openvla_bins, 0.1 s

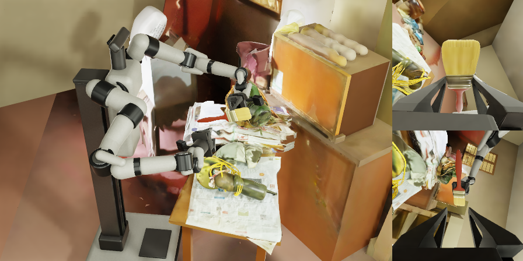R 59 16 1654, 43 -45 78, -26 -89 -37, 44. L 159 -68 1766, -32 58 -75, -34 -81 -48, 53. Camera 1276, 0 -83 -56

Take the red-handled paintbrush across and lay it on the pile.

126 129 127 128 128 128 128 121 123 134 139 138 127 35
